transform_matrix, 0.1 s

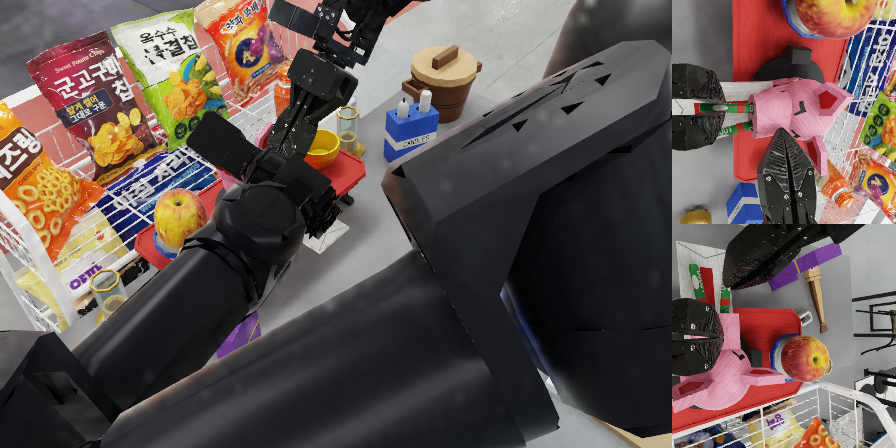R 469 -44 170, 9 65 -76, 99 -12 1, 0. L 402 -9 148, 44 -49 -75, -11 -86 50, 10. Camera -13 426 726, 44 -55 -71, -78 -62 0
right matrix: 0.086 0.992 0.088 0.469 0.752 -0.123 0.648 -0.044 0.654 0.011 -0.757 0.170; gripper: 0.000
left matrix: 0.890 -0.108 0.443 0.402 0.140 -0.860 -0.491 -0.009 0.434 0.499 -0.750 0.148; gripper: 0.010

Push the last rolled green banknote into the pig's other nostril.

right matrix: 0.095 0.992 0.081 0.465 0.762 -0.125 0.636 -0.049 0.641 0.001 -0.768 0.188
left matrix: 0.886 -0.105 0.451 0.403 0.147 -0.860 -0.489 -0.010 0.439 0.499 -0.747 0.148; gripper: 0.000
